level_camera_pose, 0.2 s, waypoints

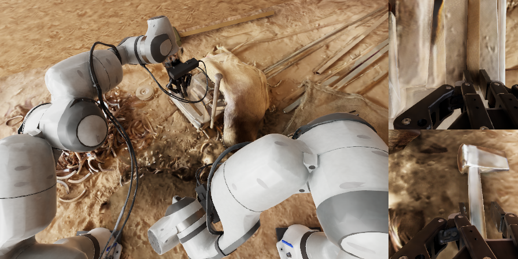R 105 824 84, 64 64 43, 49 10 -87, 36. L -50 771 536, 24 91 -33, -80 0 -60, 16. Camera 844, 0 91 41, 100 0 0
R526706271564564543549510413036 L487693384524591467420500440016

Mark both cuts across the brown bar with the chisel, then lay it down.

R526707271564564543549510413036 L487693384524591467420500440000
